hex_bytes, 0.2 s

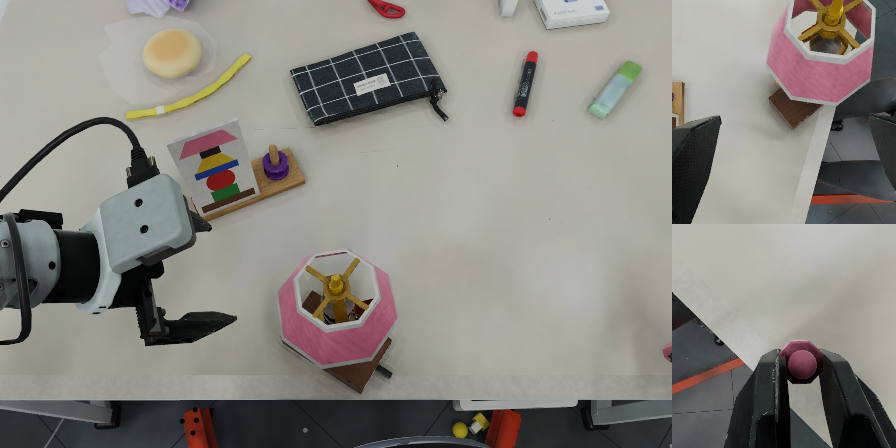R 385 592 132, -35 87 34, 70 0 72, 21. L -104 418 159, 67 70 24, 33 0 -94, 82. Camera 671, 0 90 44, 100 0 0

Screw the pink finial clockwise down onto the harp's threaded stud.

7FF7FA7FA800800800FFF800800800800800800000
